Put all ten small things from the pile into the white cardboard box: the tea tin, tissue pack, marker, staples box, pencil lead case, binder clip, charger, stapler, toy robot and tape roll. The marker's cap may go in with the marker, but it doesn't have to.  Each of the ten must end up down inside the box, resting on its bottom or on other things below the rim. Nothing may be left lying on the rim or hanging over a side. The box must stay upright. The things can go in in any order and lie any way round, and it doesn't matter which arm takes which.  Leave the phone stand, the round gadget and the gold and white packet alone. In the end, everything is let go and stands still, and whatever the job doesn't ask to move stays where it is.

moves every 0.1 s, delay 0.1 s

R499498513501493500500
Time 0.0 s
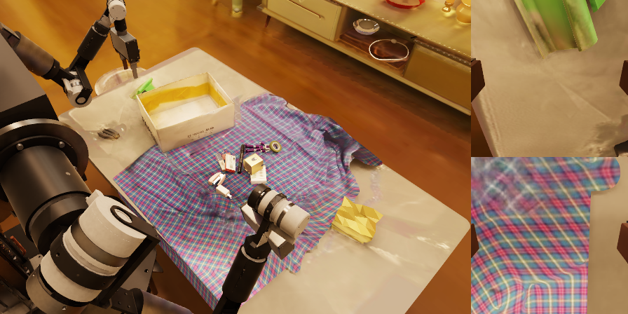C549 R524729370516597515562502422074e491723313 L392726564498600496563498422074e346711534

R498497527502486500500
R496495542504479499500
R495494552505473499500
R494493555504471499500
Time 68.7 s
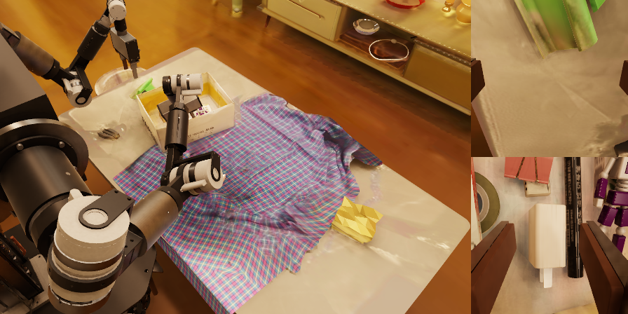C549 R454736512508588546590473535049e463691397 L392726564498600496563498422074e346711534

R503444490501501500508
R506444482
R514462466502513504500
R521479453502524507500
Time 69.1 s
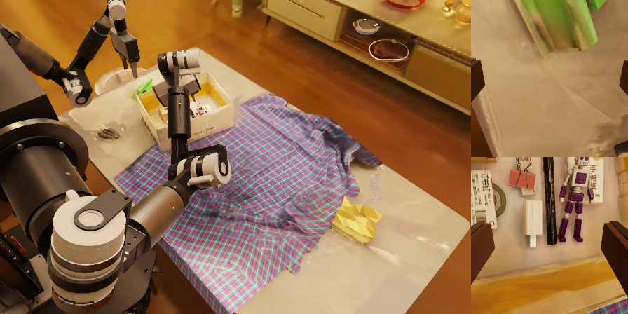C549 R456717505509588547592474530057e468689397 L392726564498600496563498422074e346711534

R524494446502525507500
R525502444502525506500
R525509444502525506500
R524512445502524507500
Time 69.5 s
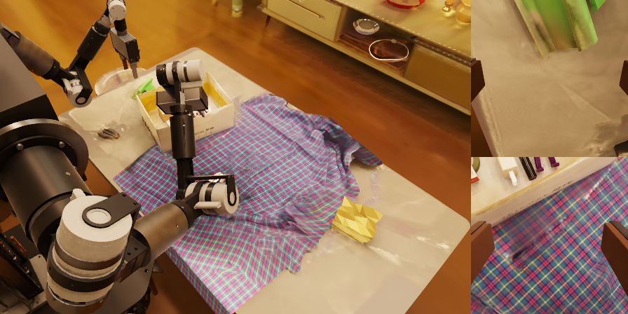C549 R467715479519588543598485488057e472702384 L392726564498600496563498422074e346711534

R524516444502523507500
R523519445502522506500
R522522448501521506500
R521522451501521506500e502524463
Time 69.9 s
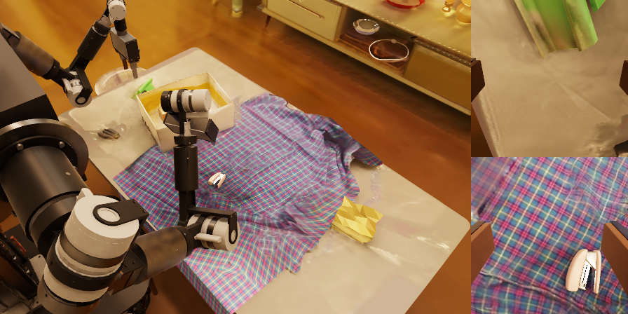C549 R476721458524589539591494459057e472713371 L392726564498600496563498422074e346711534

R516517461501517504500e503517470
R512513471501512503500
R506507486500506502500
R502502496
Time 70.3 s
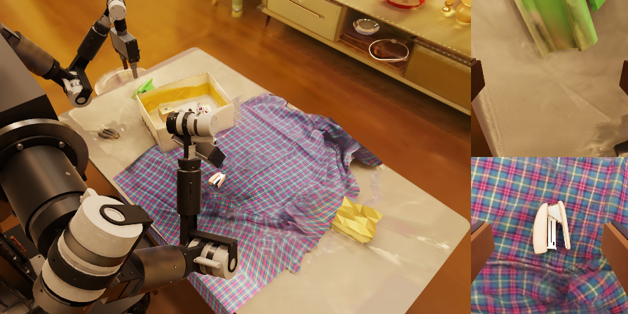C549 R482728443527590535580500439057e472720360 L392726564498600496563498422074e346711534

hold
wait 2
R500513500
R500527500
R499538499500502500500
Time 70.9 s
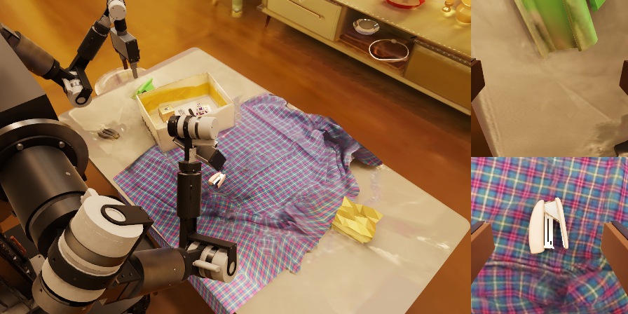C549 R482731443527590535580500439057e471722357 L392726564498600496563498422074e346711534

R500543499
R501539501
R503533502
R503524502
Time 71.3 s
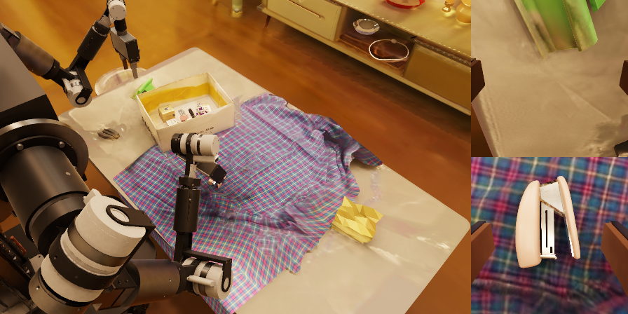C549 R483747444527590535579500438057e468727349 L392726564498600496563498422074e346711534

R502518501
R501509501
R500503500
hold
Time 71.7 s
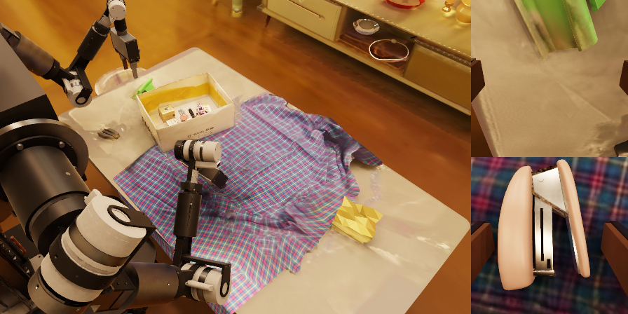C549 R483753445527590534579500438057e467728346 L392726564498600496563498422074e346711534

hold
R500500500500500500460
R500500500500500500460
R500500500500500500460
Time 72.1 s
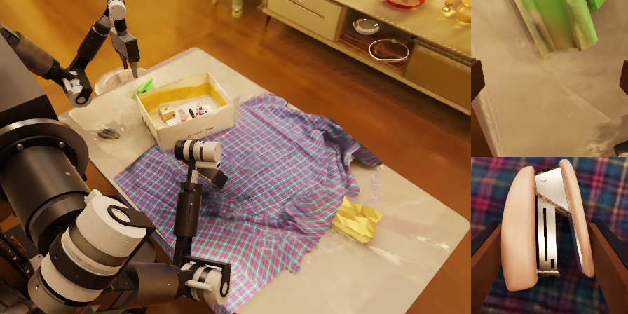C549 R483753445527590534579500438041e467728346 L392726564498600496563498422074e346711534

R500500500500500500460
R500500500500500500460
hold
R499488500
R499476501
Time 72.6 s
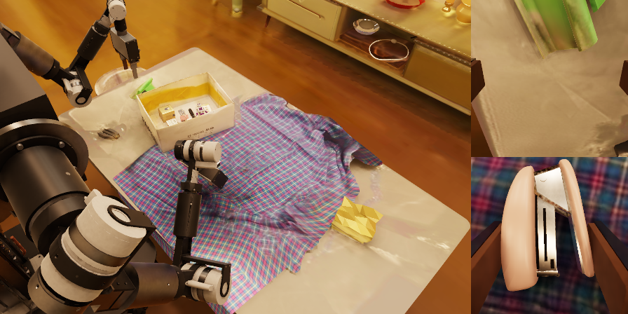C549 R483752444527590534578500438041e468727348 L392726564498600496563498422074e346711534

R496464508500494500490
R492456514500487500490
R489448519500482500490
R487444521500480500490
